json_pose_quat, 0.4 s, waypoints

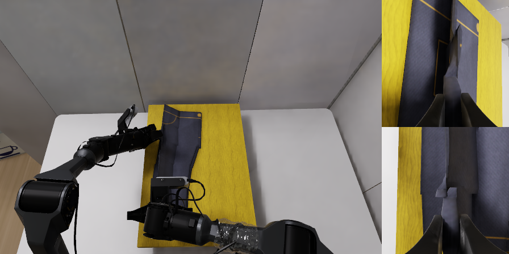R 187 95 181, 33 9 -94, 5 -100 -8, 12. L 456 119 143, 49 -70 -51, 4 -57 82, 12. Camera -12 15 941, 53 -1 -85, -2 -100 0
{"right": {"position": [0.187, 0.095, 0.181], "rotation": [0.044, -0.984, -0.017, -0.169], "gripper": 0.012}, "left": {"position": [0.456, 0.119, 0.143], "rotation": [0.444, 0.859, 0.134, 0.216], "gripper": 0.012}}

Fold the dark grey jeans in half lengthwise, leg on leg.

{"right": {"position": [0.187, 0.099, 0.196], "rotation": [0.059, -0.983, -0.020, -0.174], "gripper": 0.030}, "left": {"position": [0.458, 0.125, 0.157], "rotation": [0.444, 0.859, 0.131, 0.220], "gripper": 0.030}}
